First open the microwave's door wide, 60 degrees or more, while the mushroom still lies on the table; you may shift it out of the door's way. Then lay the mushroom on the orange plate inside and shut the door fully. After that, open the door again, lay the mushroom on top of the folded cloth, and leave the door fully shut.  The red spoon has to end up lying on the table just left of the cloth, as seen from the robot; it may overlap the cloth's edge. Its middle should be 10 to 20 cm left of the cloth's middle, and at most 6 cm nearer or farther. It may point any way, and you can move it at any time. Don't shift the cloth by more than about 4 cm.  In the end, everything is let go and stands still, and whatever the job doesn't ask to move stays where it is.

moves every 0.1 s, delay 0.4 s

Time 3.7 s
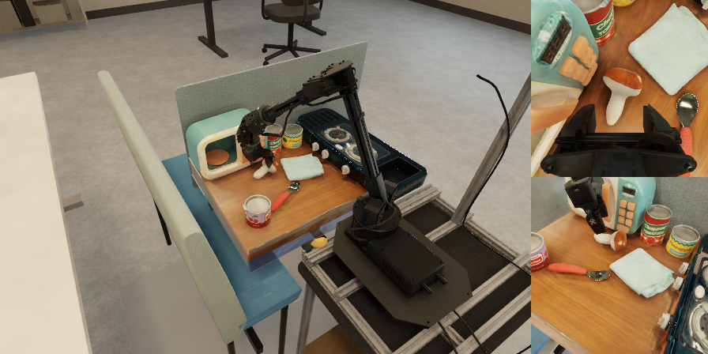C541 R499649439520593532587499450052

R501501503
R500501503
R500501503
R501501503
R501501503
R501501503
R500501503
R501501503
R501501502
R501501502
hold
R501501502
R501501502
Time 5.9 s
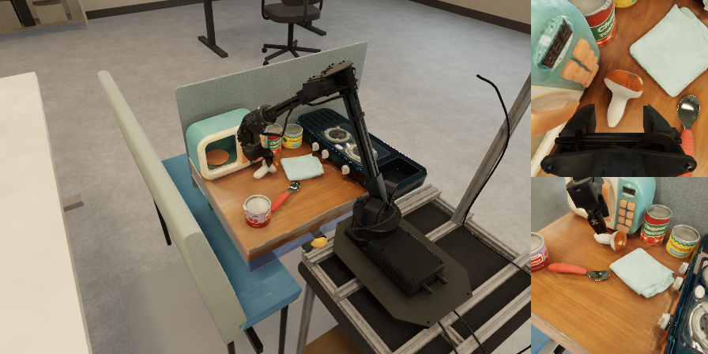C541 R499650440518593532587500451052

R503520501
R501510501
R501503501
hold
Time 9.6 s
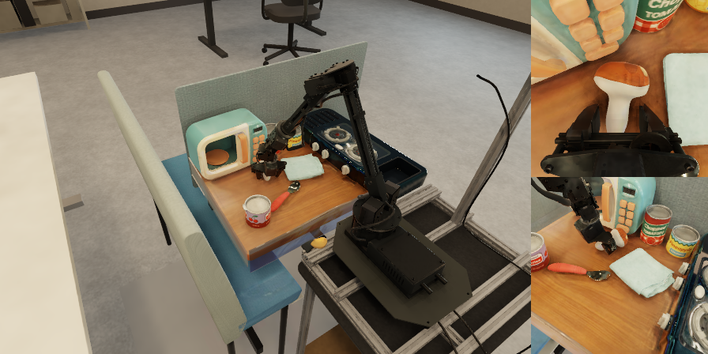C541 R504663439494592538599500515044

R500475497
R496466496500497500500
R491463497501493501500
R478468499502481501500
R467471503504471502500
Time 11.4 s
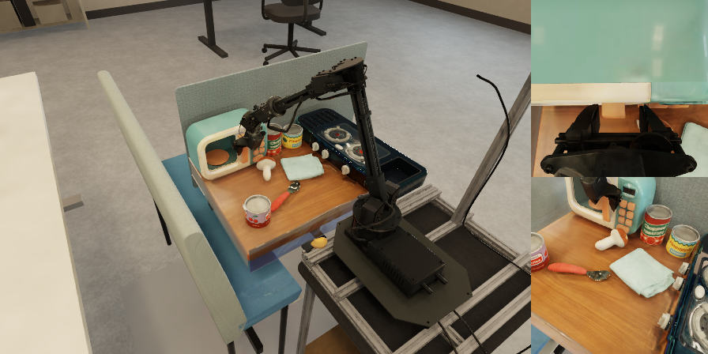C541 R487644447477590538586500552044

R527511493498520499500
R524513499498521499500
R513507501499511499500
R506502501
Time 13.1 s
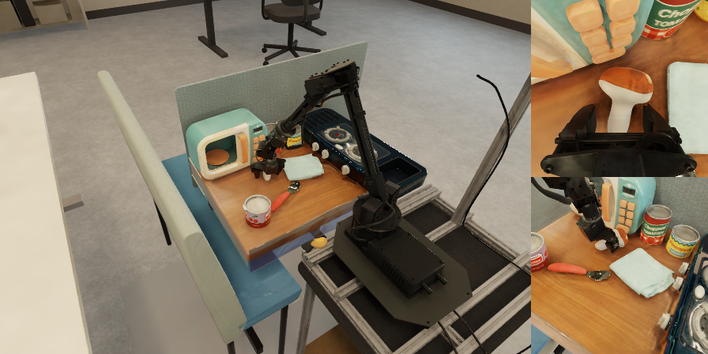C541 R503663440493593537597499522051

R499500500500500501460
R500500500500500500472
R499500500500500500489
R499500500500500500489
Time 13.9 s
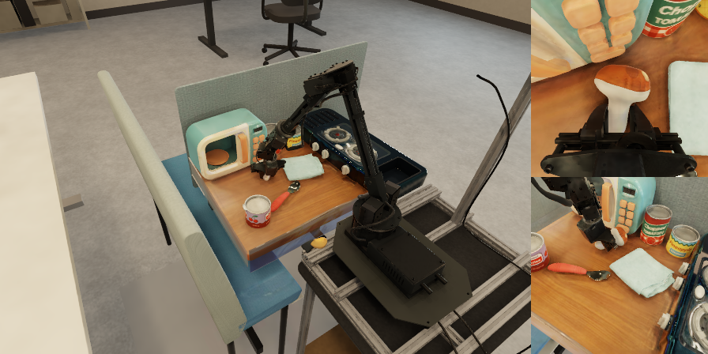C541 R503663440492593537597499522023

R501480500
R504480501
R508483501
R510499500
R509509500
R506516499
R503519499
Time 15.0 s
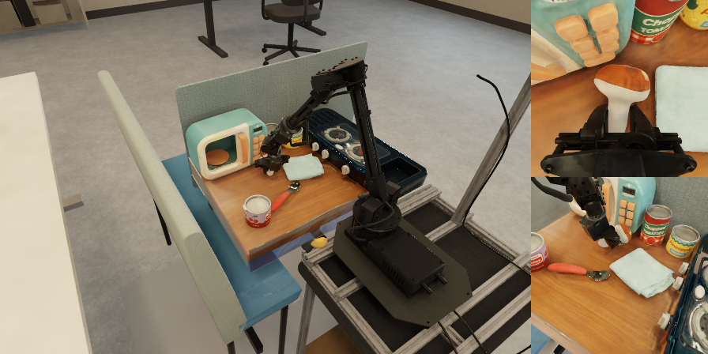C541 R506661441492592538597500522022

R500500499500500500523
R501501499500500500523
R500501499500500500516
hold
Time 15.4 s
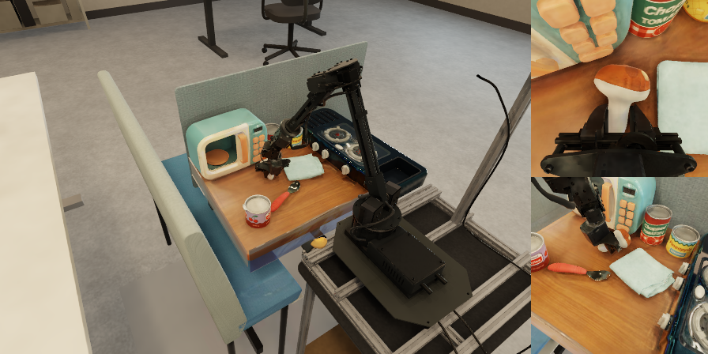C541 R506662441492593537597499522022

hold
hold
hold
R501488498
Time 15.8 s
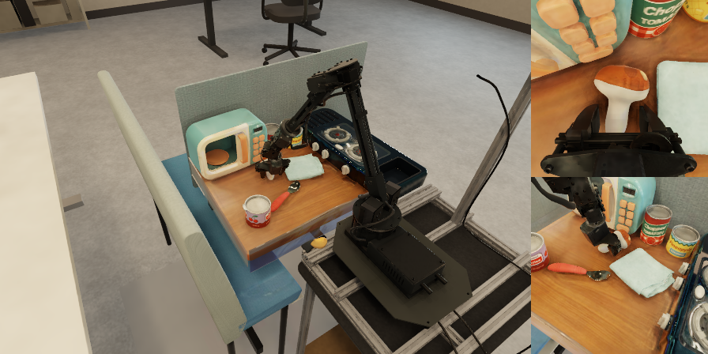C541 R506662441492592537598499522044

R501475496
R495465496500497501500
R489462497501494502500
R475466499503485502500
R462470500504476502500
R459479506503479503500
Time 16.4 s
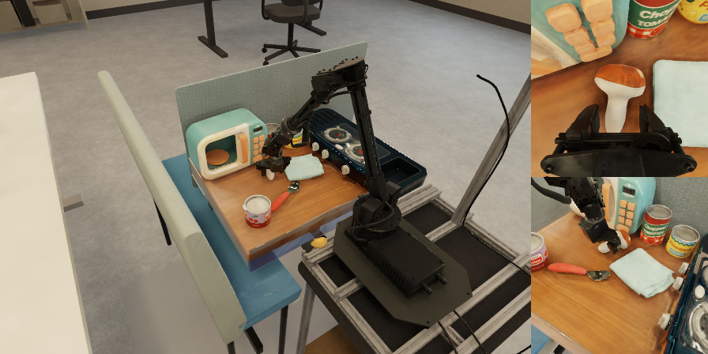C541 R507656440492593537597499523044

R464488513502486502500
R474496518501494501500
R482504516
R490503507
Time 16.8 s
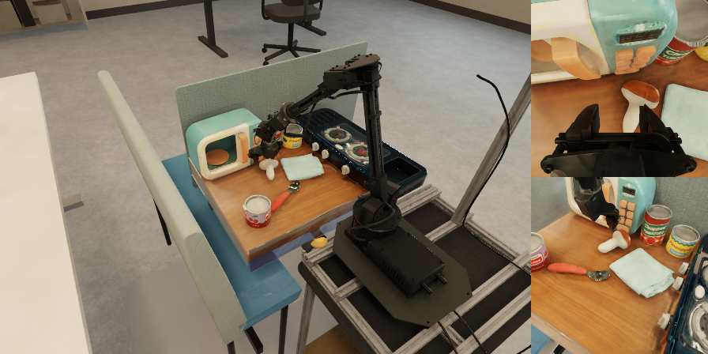C541 R496645441481591538589500547044

R496501501
R498500499
hold
R498499499
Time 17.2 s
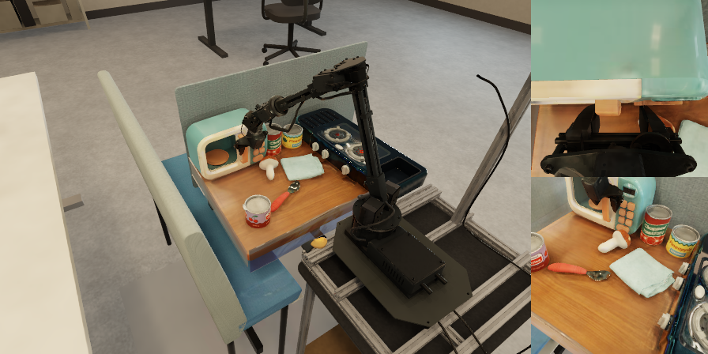C541 R488644448478590538586499551044

R498499498
R498499498
R498499499
R498499498
R498499499
R498499498
R498500498
R498499499
R498499498
R498499499
R498499499
R498499499
R498500498
R498500498
R498499499
R498499499
R498499498
R499499499
hold
R499499500500499500471
R499499500500499500471
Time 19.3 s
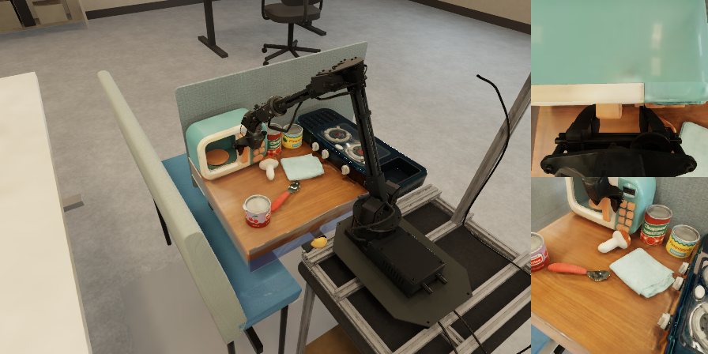C541 R488644448478590537586500551044

R500499499500500500483
R501500500500501500495
R501500501500501500495
R501499501500500500495
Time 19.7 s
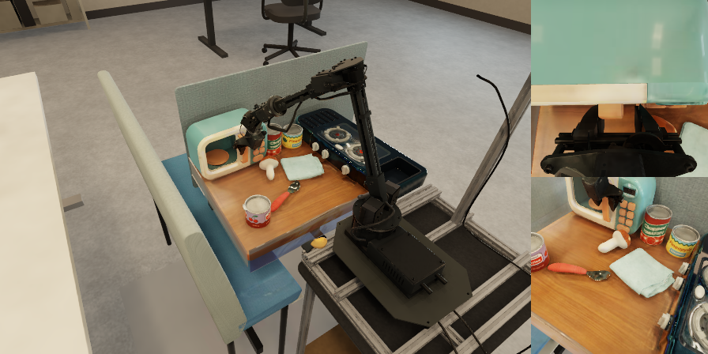C541 R487644447477590537585499553021

R501500500500500500505
hold
R504499490500510500500
R508499479500519499500
R508501467499526500500
R507500463499529500500
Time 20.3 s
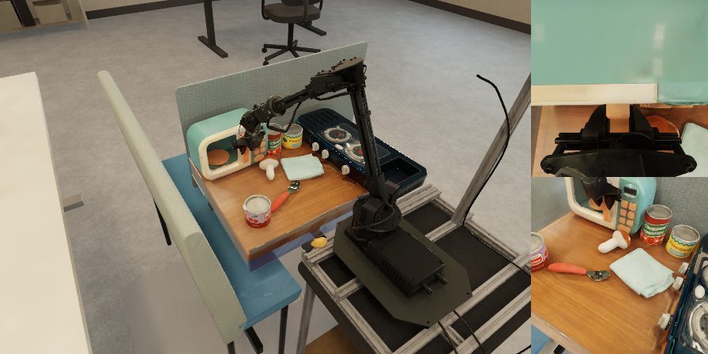C541 R487644447477590537585499553021

R502500459499531500500
R498500458499532500500
R492500458500532500500
R487499459500532501500
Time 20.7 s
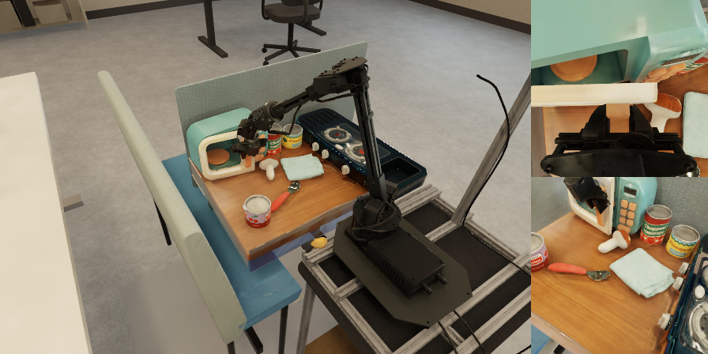C541 R490644437491590543598499522020

R481499462501531501500
R477499464501532501500
R472499468500532501500
R468499471500532502500
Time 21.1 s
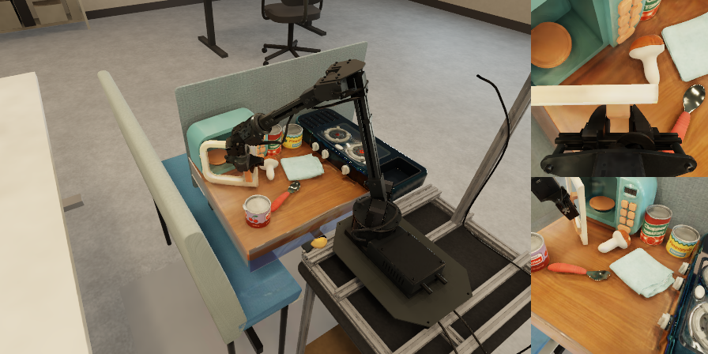C541 R489644421513590541597498474020

R470500477501527502500
R473500483501524502500
R483499491501512502500
R493499498501503502500
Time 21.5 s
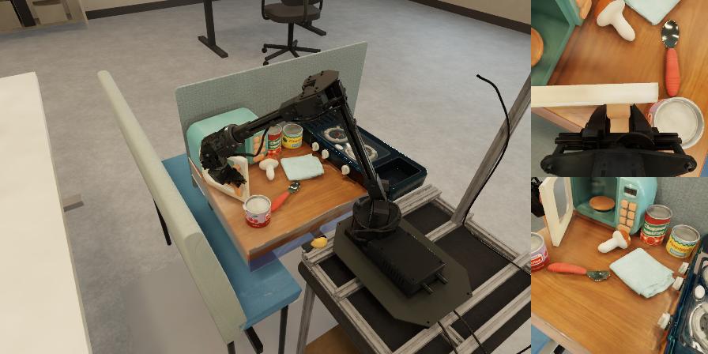C541 R480644409531590531574498433020

R498499499
R498498499
R498498499
R498498499
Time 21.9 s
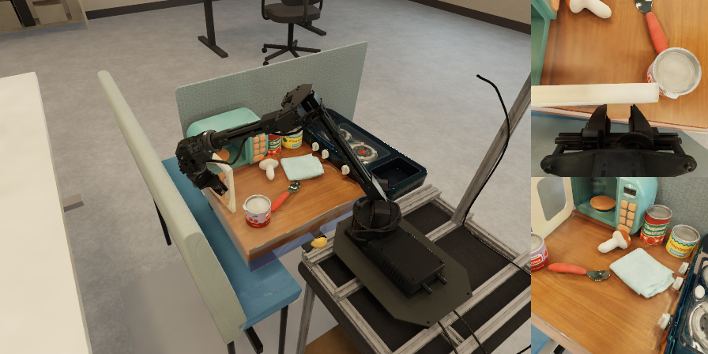C541 R474645405536590524558498419020

R498498499
R498498499
R498498499
R498498499
R498498499
R498498499
R498498499
R498498499
R498498499
R498498499
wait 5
R500500499500500500533
R500500499500500500533
R501501500500500499522
R501500500500500499505
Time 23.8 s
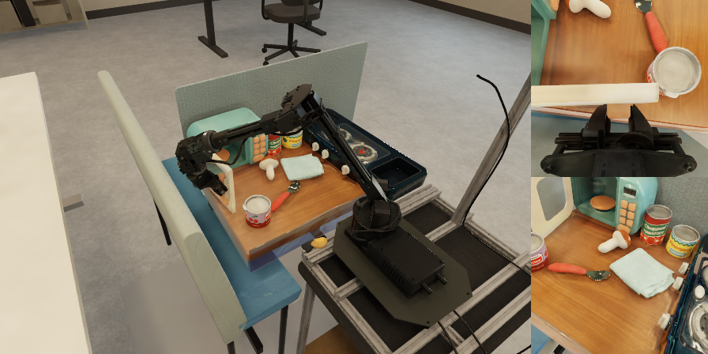C541 R474645405536590524558498418020

hold
hold
hold
R499489500499499500500
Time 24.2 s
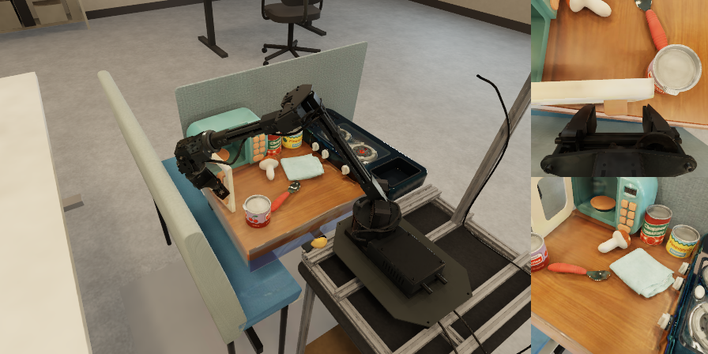C541 R473644404535590525557500418051

R496476501499498500500
R497458501
R498444500
R505453505500497501500
R511467511500494501500
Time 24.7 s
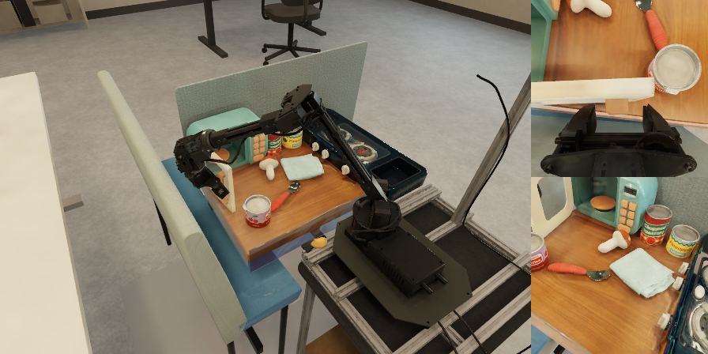C541 R472641405536590525556500417051

R527486526499490500500
R539498538500487500500
R545514548502479501500
R546525549503470501500
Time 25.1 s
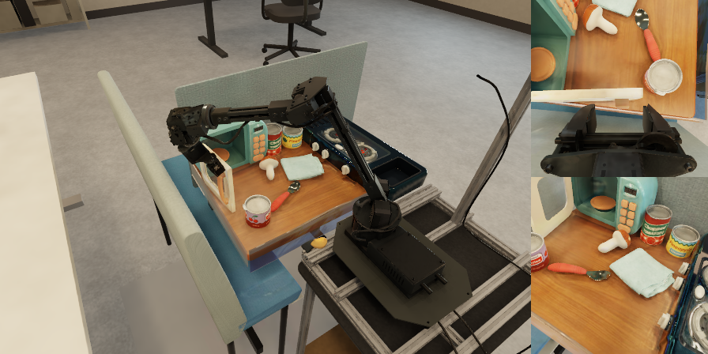C541 R472623405531591526561501421051

R544536543505465499500
R542540540508464498500
R542541538509465495500
R541541537510466493500
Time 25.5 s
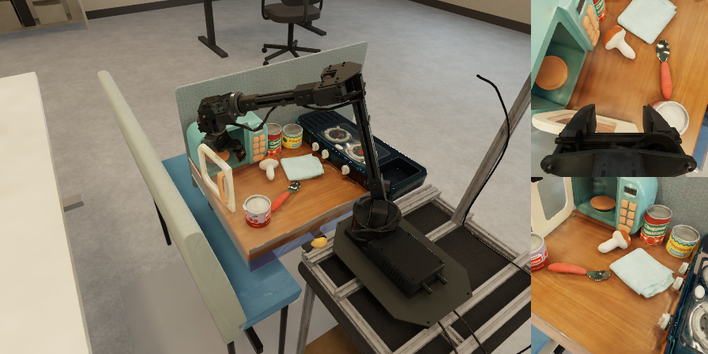C541 R486628420519591536584504446051

R533531528509476494500
R527524518505486495500
R515515508502493496500
R510507503
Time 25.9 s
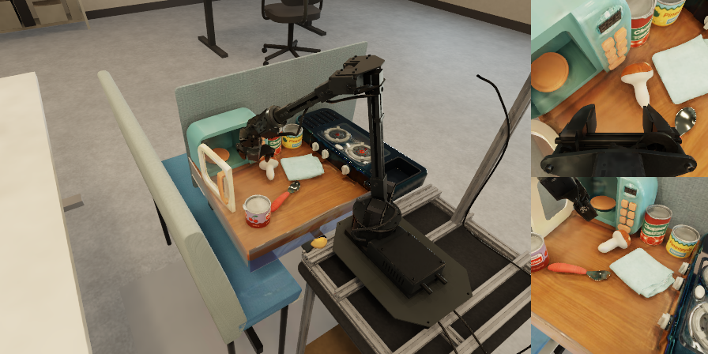C541 R498642436495583556600505501051

R505503500
R505503501
R505503501
R504503500
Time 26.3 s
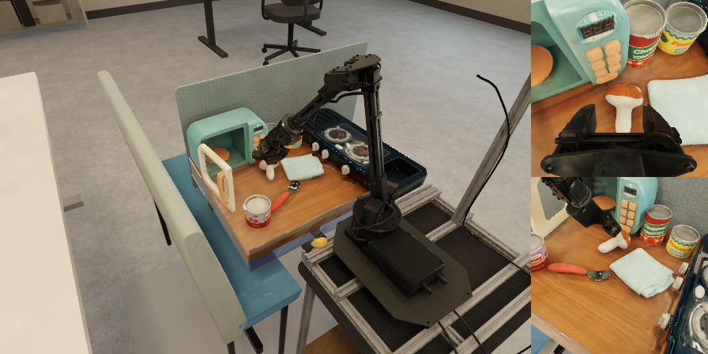C541 R504647441492580560599500514051

R505503500
R505503501
R505503500
R505503500
R505503500
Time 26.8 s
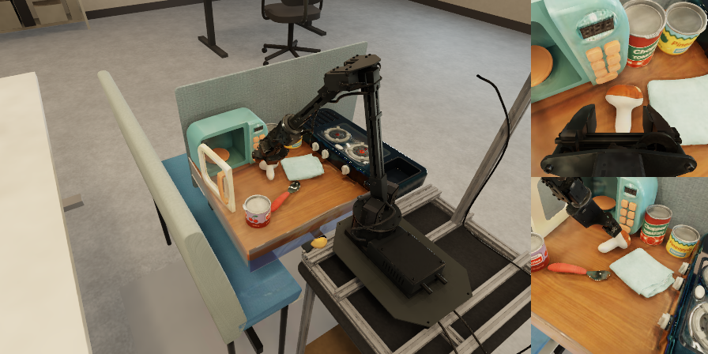C541 R504647441492580560599500514051

R505503500
R505503500
R505503500
R505503500
R504502500
R504502500
R505503500
R505503500
R504503500
R505503500
R504502500
R505503500
R505503500
R504502500
R505512501
R505522502
R505531501
R506534501
R505528502
R506524502
R504512503
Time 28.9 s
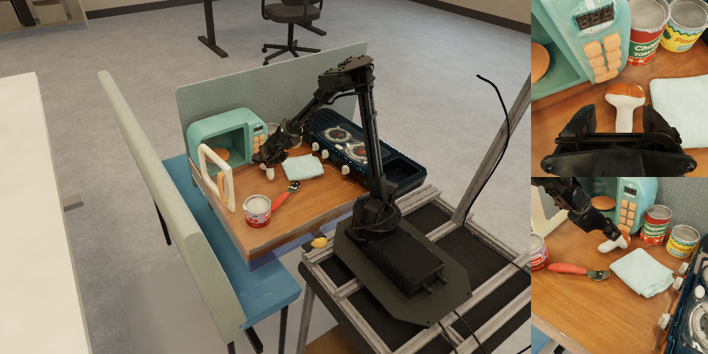C541 R504654441491579561599500514051

R504506501
R504502501
R504501502
R504501502
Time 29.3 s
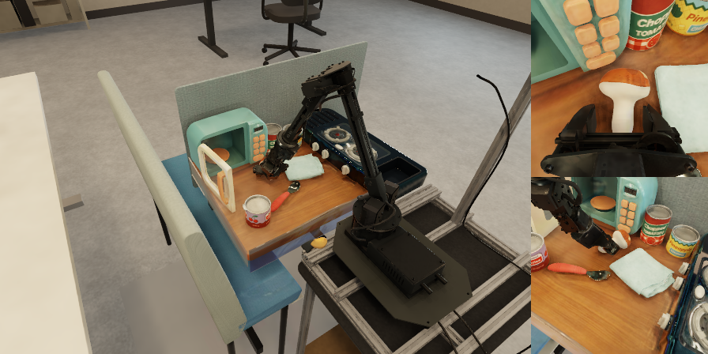C541 R505662441492580559599499514051

R503501502
R504501502
R505502502
R504502502
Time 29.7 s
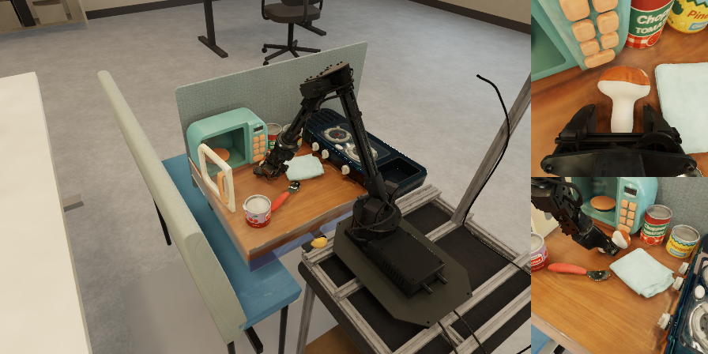C541 R505662441492580559599499514051

R504502501
R504502501
R504501502
R504502501
R504501501
R504502501
R504502501
R504501502
R504502501
R504502501
R504501501
R504502501
R504502501
R504502501
R504502501
R504501502
R506502502499501499460
R507501504499501500460
R507502503499501500472
R506501502500500499488
R504501501500500499488
R504501501500500499488
R504501501
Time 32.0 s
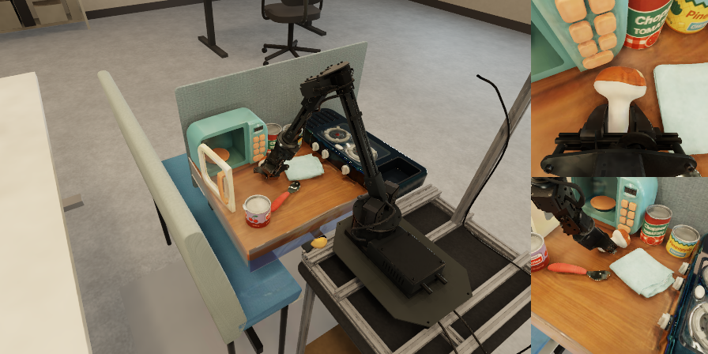C541 R505662442492580559599500513023

R504501501
R505501501
R504501501
R501486501
R500472499
R490464498501497502490
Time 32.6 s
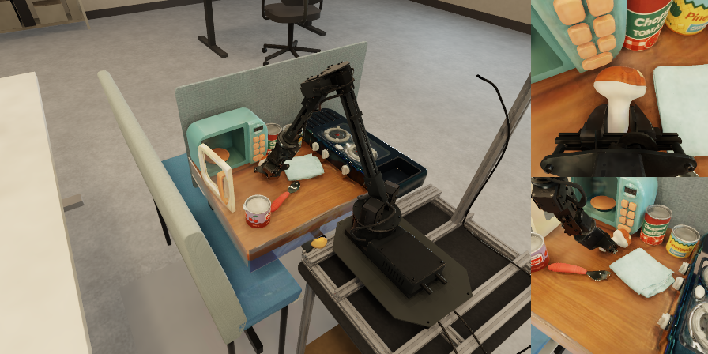C541 R505662442492580559599500514023

R481463496502493503490
R464470491505485503490
R447474486508477504490
R445484490508478503490
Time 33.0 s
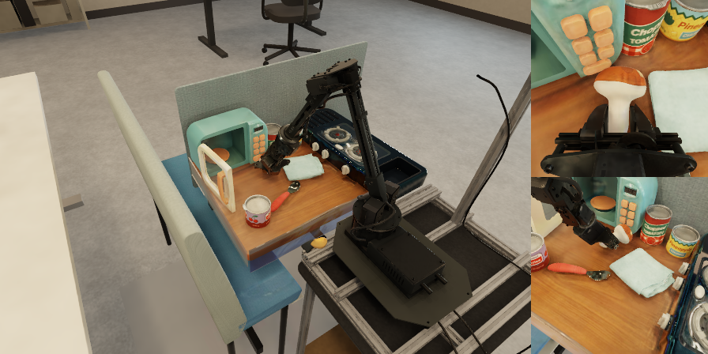C541 R505655442493580559599499514023

R450492497507481503490
R457505513505487501490
R463520524501492499490
R470524528500495499490
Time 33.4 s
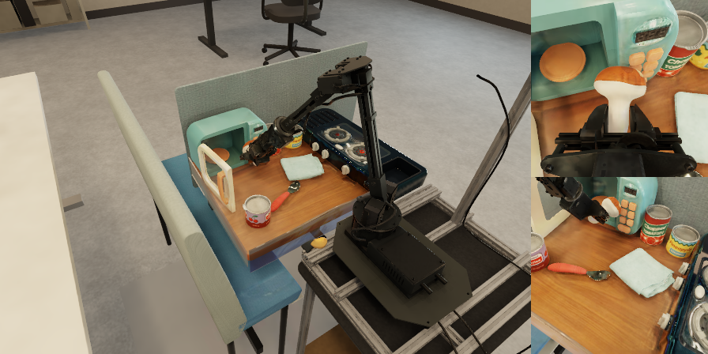C541 R489644439476574562594501535023

R477524527
R486521524
R490518521
R496510512
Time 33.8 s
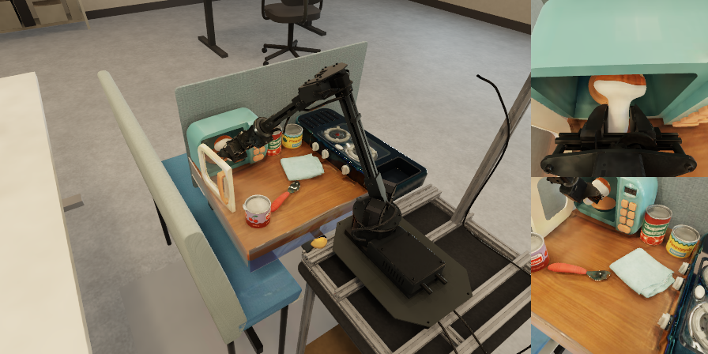C541 R471648446464571561586500551023

R501504506
R502502502
R502501502
R502501503
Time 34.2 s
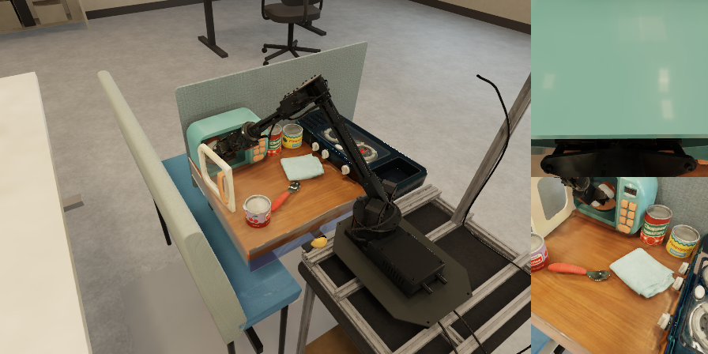C541 R467654453465571561587499550023

R502501502
R502500502
R503501502
R502501502
R502501503
R502501502
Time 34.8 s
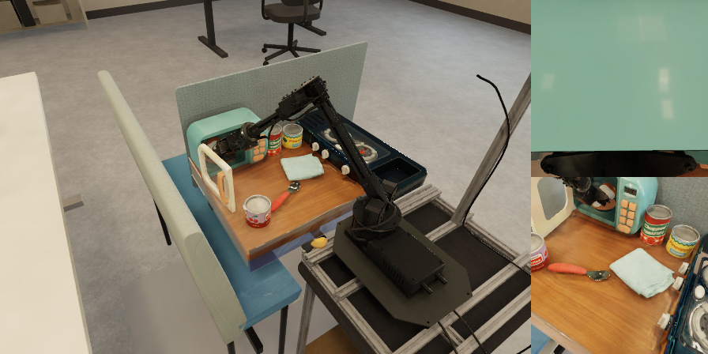C541 R467654454465571561587499550023

R502500502
R503501502
R502501502
R502501503
R502501502
R503501502
R503501502
R503501502
R502501503
R502501502
R502501502
R502501501
R502501501
R502501501
R502501502499500500517
R501501502499500500517
R501500502500500500512
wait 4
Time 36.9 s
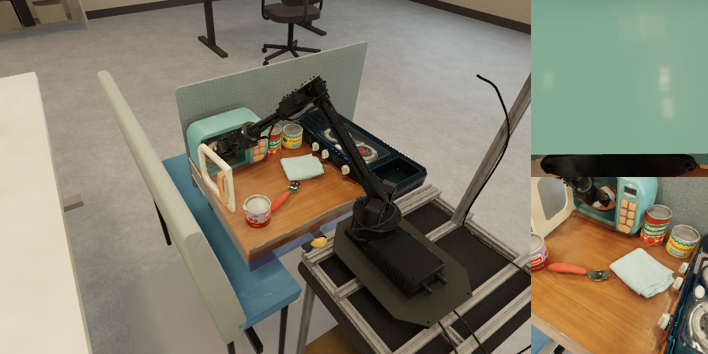C541 R467654454465572561587500550038

R507491493
R511482485
R520474475499502499500
R524467470499503499500
R529464462495507498500
R532463458492510498500
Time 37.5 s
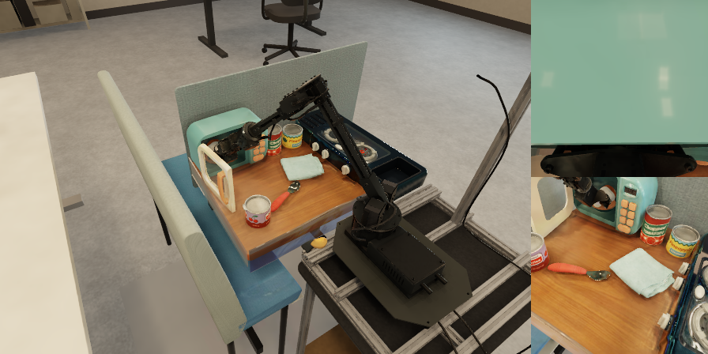C541 R470653452466573560587499550038

R520461458490519498500
R508461459488527498500
R496464459488529499500
R491465462490530499500
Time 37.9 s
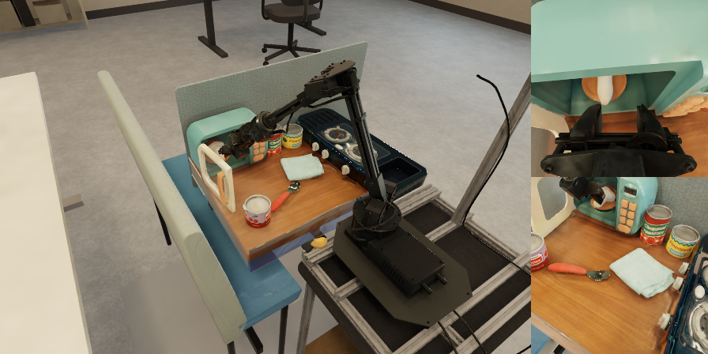C541 R481640439474577558592502539038

R487474465492532500500
R484482466493534501500
R480493466494534500500
R477501467495534499500
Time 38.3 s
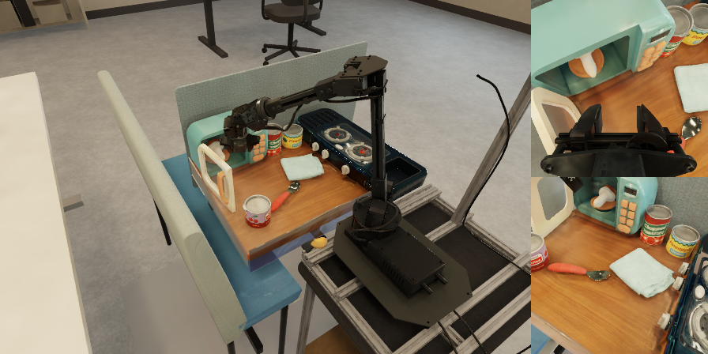C541 R485626425502587549600500496038

R476506469497533499500
R477511470499532498500
R483525477499522498500
R490537483499512498500
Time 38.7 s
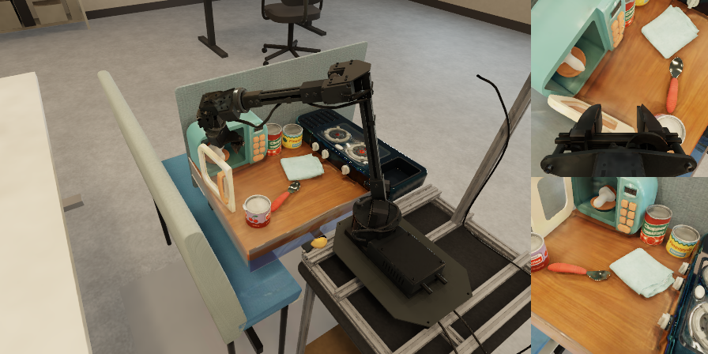C541 R478620414522591536583502445038

R497546490499505498500
R499552494
R508539499499495498500
R515528505499492498500
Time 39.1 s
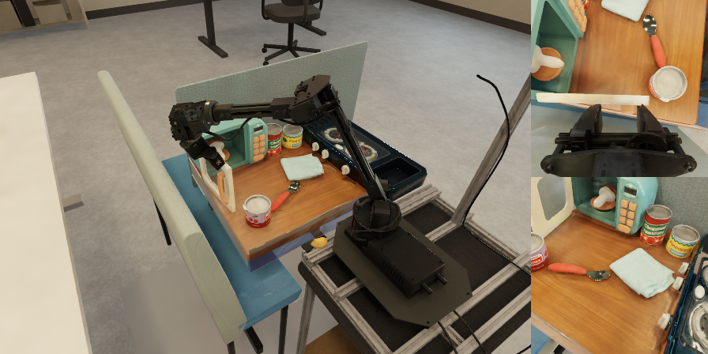C541 R471628407534590526559501419038

R528526514499479496500
R540525524499469494500
R548525535500466492500
R552525544500465490500
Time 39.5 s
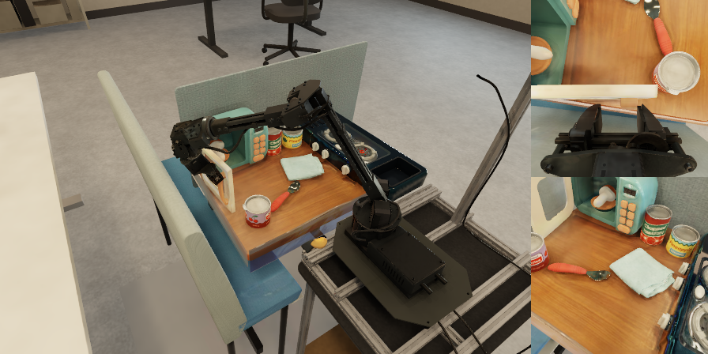C541 R470635406527592529562507422039

R531500545501466498500
R518493542501465501500
R513497544501465500500
R509498547501465500500
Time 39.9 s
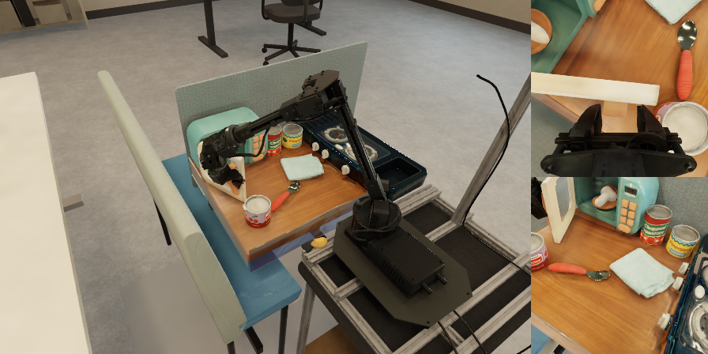C541 R485647417519591538592497461039

R502499544500468501500
R498498540500472501500
R494498535501480501500
R491500529500487501500
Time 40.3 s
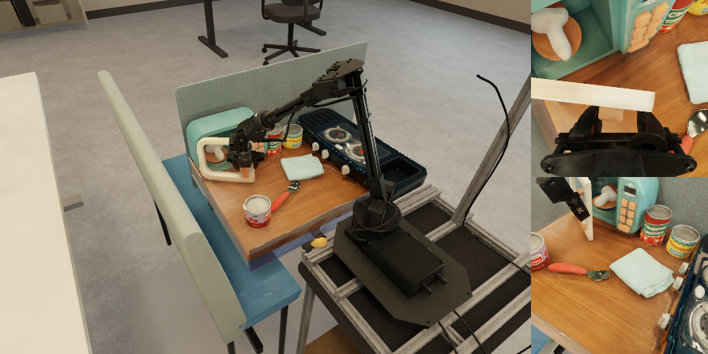C541 R489646434495591542598498518039

R494501515500493501500
R499501505
R502501497
R504501493
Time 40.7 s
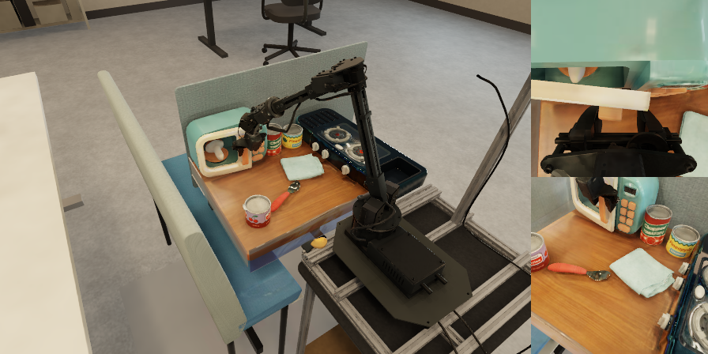C541 R487644448480590538587499549039

R503500495
R502500497
R500499498
R499499498
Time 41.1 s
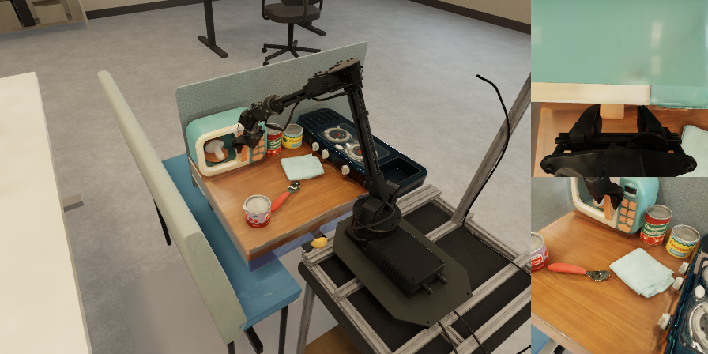C541 R487645449479590537587500550039

R500498499
R500499498
R499499498
R499499498
hold
R499499498
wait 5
R497499501500503500477
R495500502500505499477
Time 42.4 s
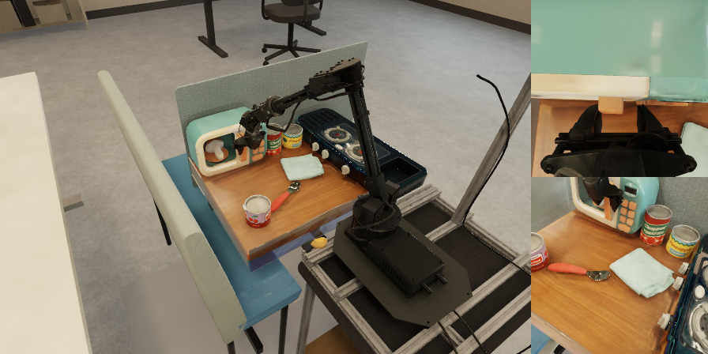C541 R488645448479590537587500550039

R497501501499503499486
R498500501
R501499491500510500500
R505500481500520500500
R504500469499527501506
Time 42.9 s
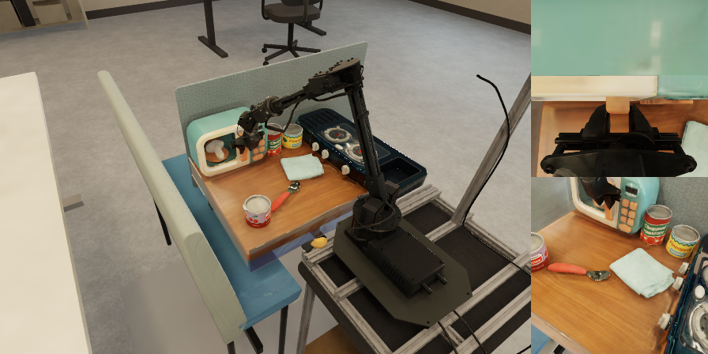C541 R487645448480590538588499548020

R503500464499529500500
R499500462500531500500
R494500461500531500500
R490500461500531501500
